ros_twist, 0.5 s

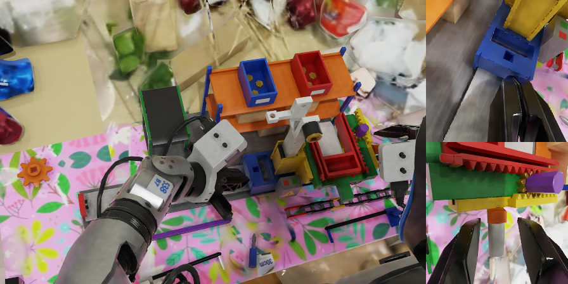R 243 -204 78, 57 27 -78, 82 -6 58, 33. L 257 7 37, 5 -80 -60, -92 -26 28, 0. Camera 20 194 715, 40 -21 -89, -28 -95 10

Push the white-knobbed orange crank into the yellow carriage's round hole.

right_twist: {linear: {x: 0.013, y: 0.000, z: -0.002}, angular: {x: 0.05, y: -0.54, z: 0.10}}
right_gripper: {position: 0.034}
left_twist: {linear: {x: 0.000, y: 0.000, z: 0.000}, angular: {x: 0.00, y: 0.00, z: 0.00}}
left_gripper: {position: 0.000}
